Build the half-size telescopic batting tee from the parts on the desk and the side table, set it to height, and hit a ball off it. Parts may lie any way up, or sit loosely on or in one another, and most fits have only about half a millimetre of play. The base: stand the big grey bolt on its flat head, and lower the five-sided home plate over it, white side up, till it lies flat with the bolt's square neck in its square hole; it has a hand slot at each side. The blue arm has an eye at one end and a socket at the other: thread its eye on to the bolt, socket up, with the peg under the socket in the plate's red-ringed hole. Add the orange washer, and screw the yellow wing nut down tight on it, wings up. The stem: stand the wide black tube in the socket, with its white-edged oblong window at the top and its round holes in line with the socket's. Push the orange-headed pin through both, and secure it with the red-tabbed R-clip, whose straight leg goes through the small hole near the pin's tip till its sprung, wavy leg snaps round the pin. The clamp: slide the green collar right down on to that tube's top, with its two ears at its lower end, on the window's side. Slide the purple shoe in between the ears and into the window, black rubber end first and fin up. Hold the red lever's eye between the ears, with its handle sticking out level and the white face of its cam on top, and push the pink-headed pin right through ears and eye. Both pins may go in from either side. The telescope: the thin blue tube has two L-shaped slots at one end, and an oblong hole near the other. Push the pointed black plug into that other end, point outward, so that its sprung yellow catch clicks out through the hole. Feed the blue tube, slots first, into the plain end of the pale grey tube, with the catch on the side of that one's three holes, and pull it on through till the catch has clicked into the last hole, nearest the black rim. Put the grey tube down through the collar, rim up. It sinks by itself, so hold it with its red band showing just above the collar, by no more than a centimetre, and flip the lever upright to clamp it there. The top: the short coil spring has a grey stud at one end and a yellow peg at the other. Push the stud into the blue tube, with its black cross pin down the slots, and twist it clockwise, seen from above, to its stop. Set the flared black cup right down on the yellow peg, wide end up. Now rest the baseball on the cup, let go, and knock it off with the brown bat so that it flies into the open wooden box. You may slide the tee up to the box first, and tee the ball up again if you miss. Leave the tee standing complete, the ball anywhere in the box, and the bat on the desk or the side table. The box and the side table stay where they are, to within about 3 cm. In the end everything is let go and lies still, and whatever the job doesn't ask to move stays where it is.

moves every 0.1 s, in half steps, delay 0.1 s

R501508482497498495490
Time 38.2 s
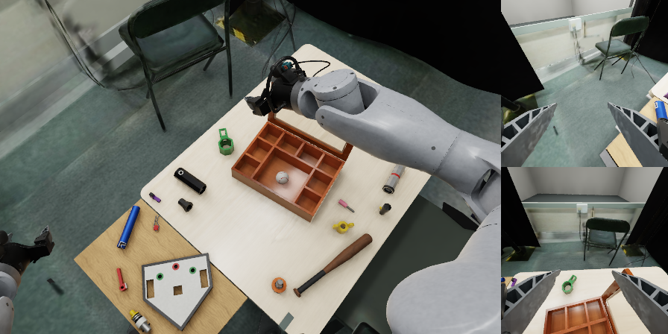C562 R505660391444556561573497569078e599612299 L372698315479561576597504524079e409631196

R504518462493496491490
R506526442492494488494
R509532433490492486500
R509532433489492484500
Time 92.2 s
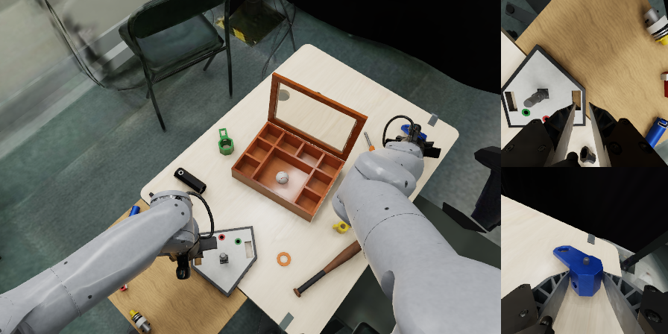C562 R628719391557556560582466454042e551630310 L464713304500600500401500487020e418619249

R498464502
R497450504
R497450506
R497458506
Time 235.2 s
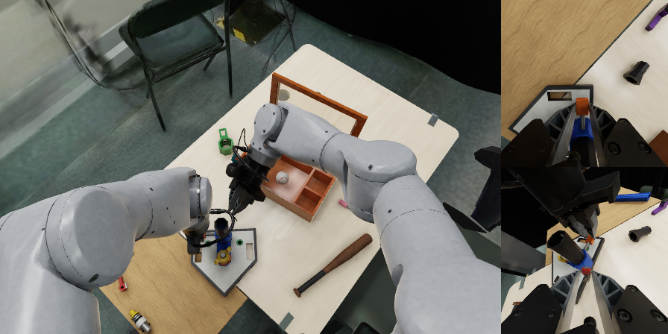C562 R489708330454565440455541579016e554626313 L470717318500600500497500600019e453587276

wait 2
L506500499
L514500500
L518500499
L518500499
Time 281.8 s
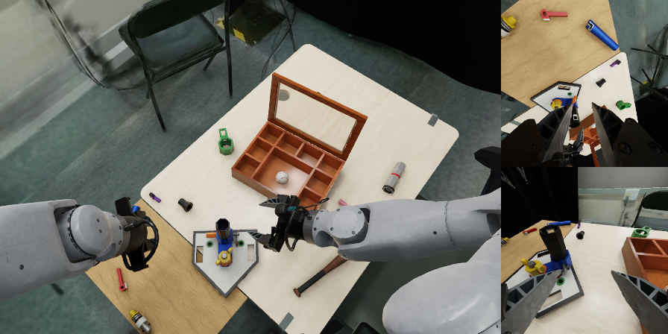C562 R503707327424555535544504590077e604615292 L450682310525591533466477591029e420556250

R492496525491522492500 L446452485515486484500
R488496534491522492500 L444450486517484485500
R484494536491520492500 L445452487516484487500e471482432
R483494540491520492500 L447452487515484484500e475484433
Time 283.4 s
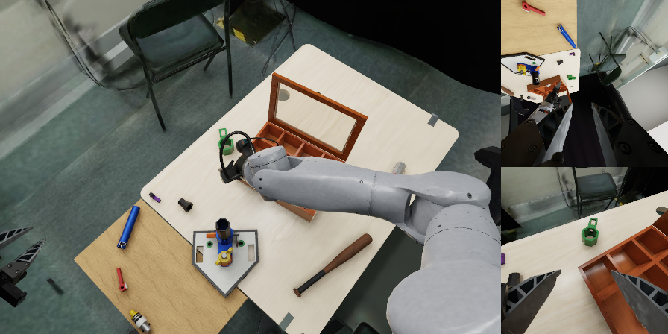C562 R493707366473582551591504542077e579631302 L409643298535551578423469555029e403553197

R465494561493520493500 L446450485517486485500
R466494557491520494500 L445450487516486487500
R472494546493516495500 L446452485515486484500
R476494534496512497500 L446450483517486485500
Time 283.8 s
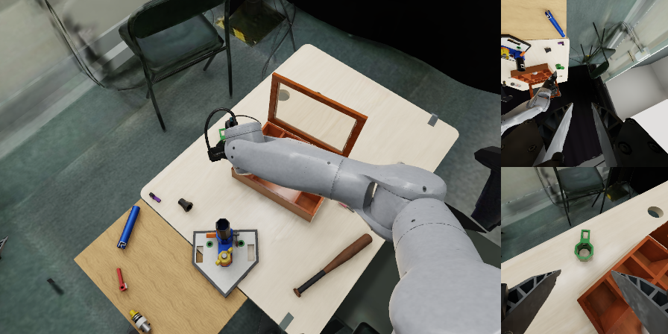C562 R488706377485586549596501528077e564633306 L399633295532538587414473543029e404555189

R483498526496510497500 L450454485516486487500
R490498512498504498500 L459454481518490481500
R493498503 L464450476521494473500
L498478473519504473500e493554460
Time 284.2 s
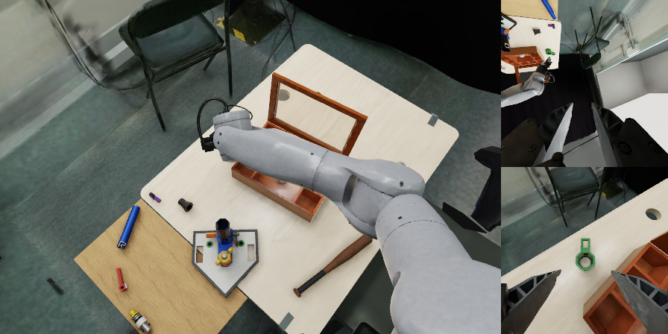C562 R485705382489587549597500522077e557633308 L390623292529523593408481534029e404558183

L539504476517516474500e487566467
L559522486509522481500
L560530492504522490500
L564534495501522492500
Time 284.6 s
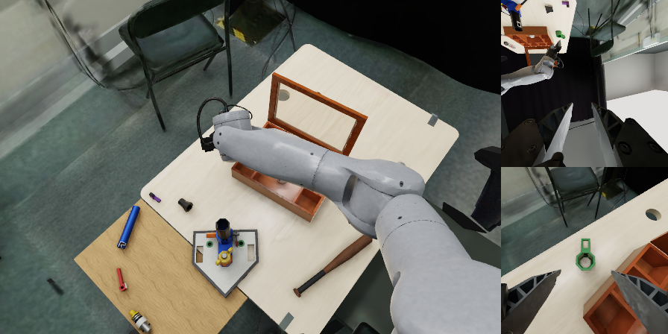C562 R485705382489587549597500522077e557633308 L397624288542510590410491543029e402569178

L539524497501512494500
L537524498501512494500
L553530497499518494500
L563536497499522492500
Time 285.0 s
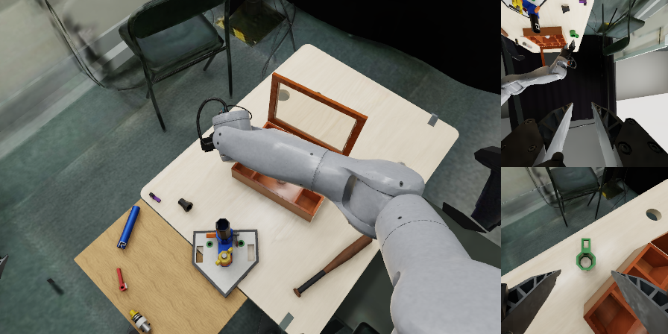C562 R485705382489587549597500523077e557633308 L407630287553508584416494554029e401577177

L541522499501514496500
L539520499503512494500
L554530495501518494500
L563534497501520492500
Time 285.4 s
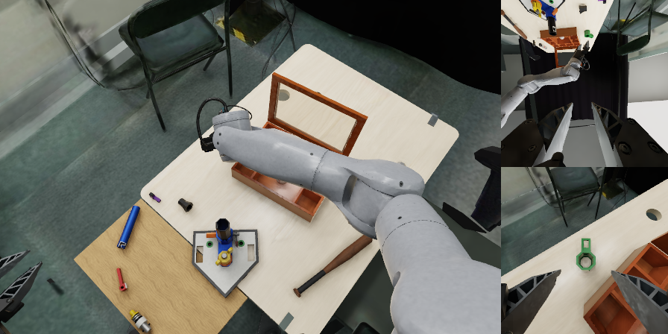C562 R485705382489587549597500523077e557633308 L418637285564507577423497564029e401589175

L536516502503512494500
L536514502503512494500
L551526499501518496500e509556510
L563532499501520494500
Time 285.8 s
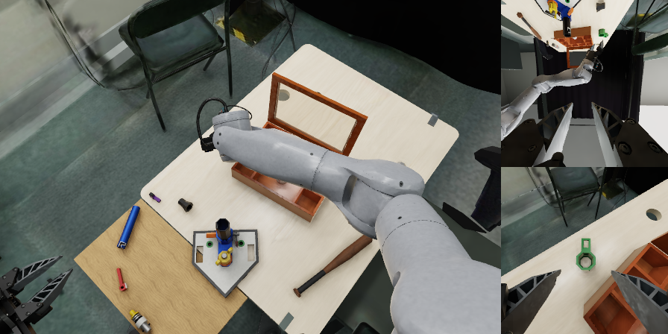C562 R485705382489587549597500523077e557633308 L428642285573504569431500573029e403603174

L538518500503512496500
L540520501501514494500
L553530497501520494500
L565534499501522492500
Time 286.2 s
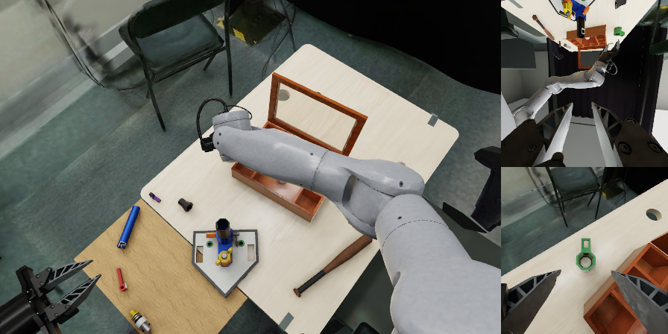C562 R485705382489587549597500523077e557633308 L438648284581502559441502581029e405613177

L538520500501512496500
L536516500501512496500
L541522497501514496500
L543522499501514496500
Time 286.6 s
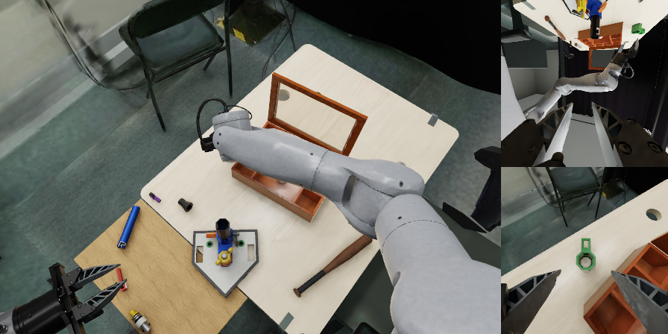C562 R485705382489587549597500523077e557633308 L447653283587499550450503587029e407621181

L535518500501512496500
L526512500501510496500
L516508501e496500513
L512506502e492496511
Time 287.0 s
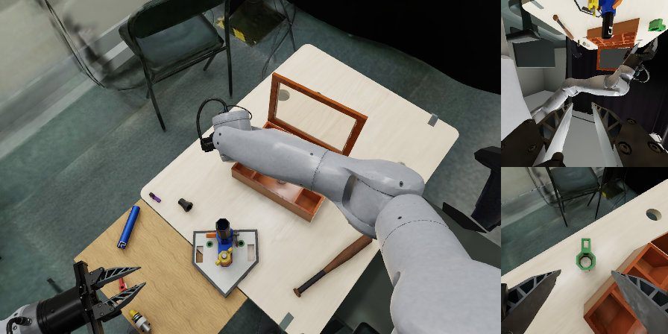C562 R485705382489587549597500523077e557633308 L454657283590497543457504590029e409627184

L510508500500504500500
L514508498500506500500
L514508500
L514506500500504498500
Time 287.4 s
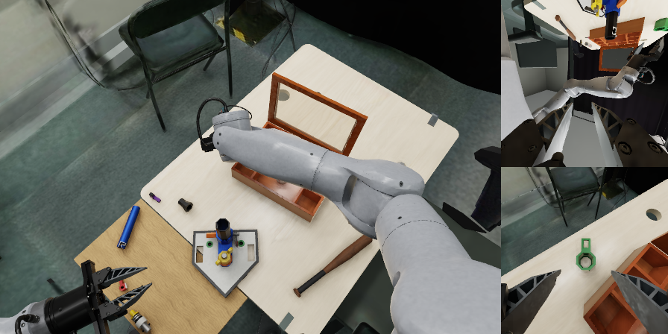C562 R485705382489587549597500523077e557633308 L456658283591497541459504591029e409627186

L514506498500506498500
L510506500e494498513
L504502501e492494509
hold
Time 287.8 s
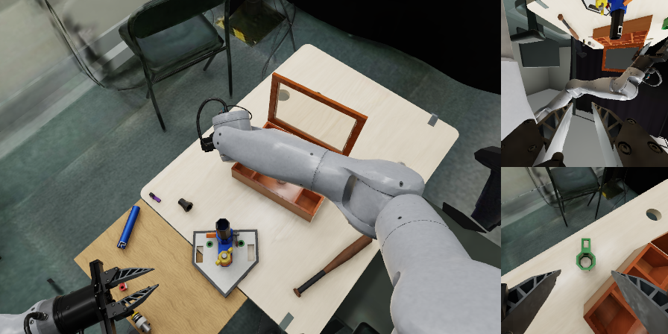C562 R485705382489587549597500523077e557633308 L459659282592495538462505592029e409628188

hold
hold
R499516506500500500487
R498530514500500500487
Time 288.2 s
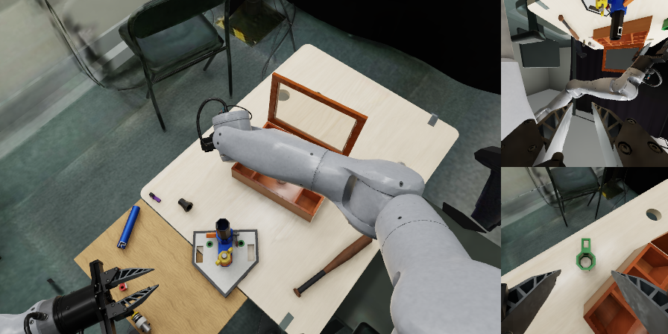C562 R485706382489587549597500523074e556633308 L459659282592496538462505592029e408627188

R495540517498502500492
R493536517
R493530515
R496518510
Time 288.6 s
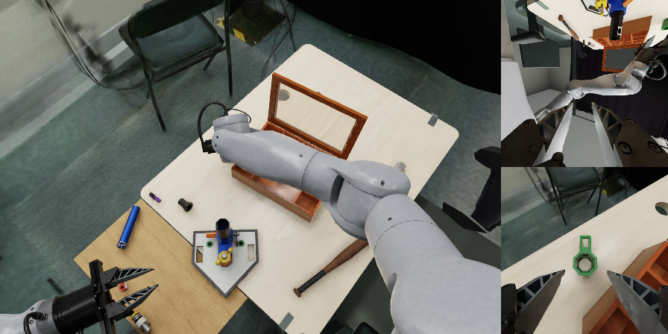C562 R485714385489587548597500523064e551633308 L459659282592496538462505592029e408627188

R496512510
R496512511
R496512511
R496510510
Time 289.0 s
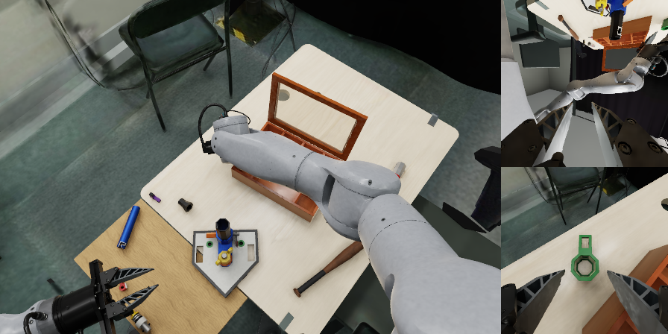C562 R485717386489587548597500522064e548633308 L459659282592496538462505592029e408627188

R495506507
R497508508
R497510508
R497506508
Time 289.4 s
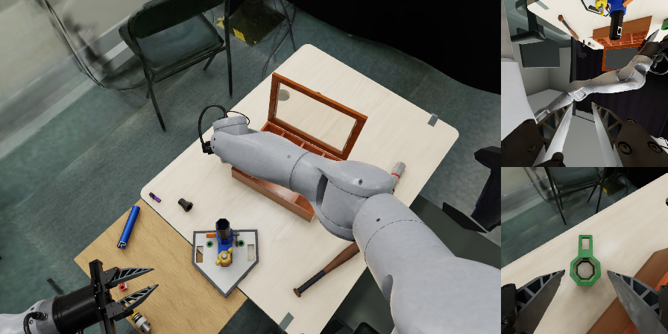C562 R484720388489587548597500522064e545633308 L459659282592496538462505592029e408627188

R497500506
R497498504
hold
hold
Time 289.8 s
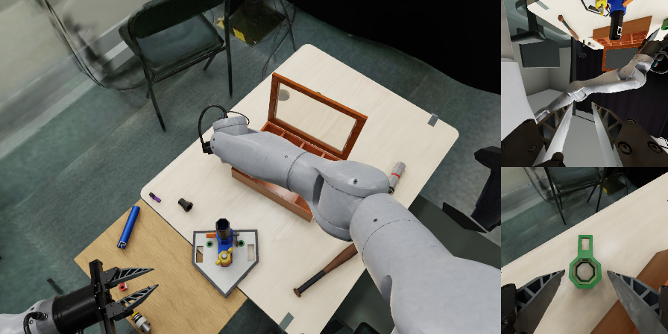C562 R484720388489587548597500522064e543633308 L459659282592496538462505592029e408627188

R498498502
R498498502
hold
R500498502502500500460
R500498502502500500460
R500500500500500500460
R502500498500500500460
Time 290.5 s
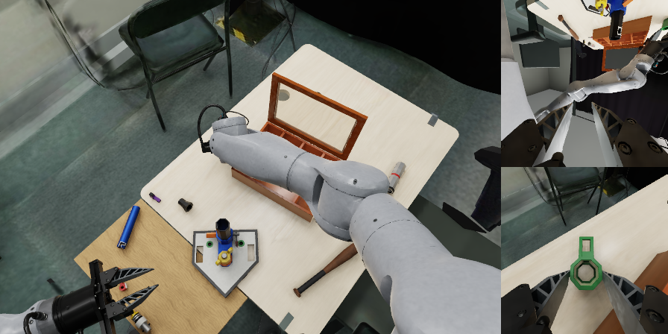C562 R484720388489587549597500522044e543633308 L459659282592496538462505592029e408627188

R502500498500500500460
R502502500500500500460
R504504499
R502502498
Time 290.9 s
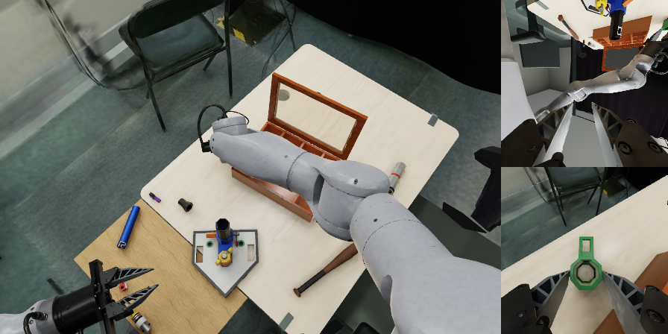C562 R484720389489587549597500522044e544633308 L459659282592496538462505592029e408627188

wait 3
R502492498
R502484500
R502466500
R502452500
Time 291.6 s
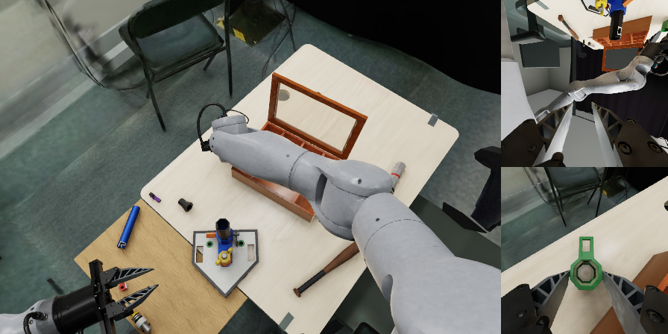C562 R484717388489587549597500522044e545633308 L459659282592496538462505592029e408627188

R500452502
R502460502
R502478502
R502492502
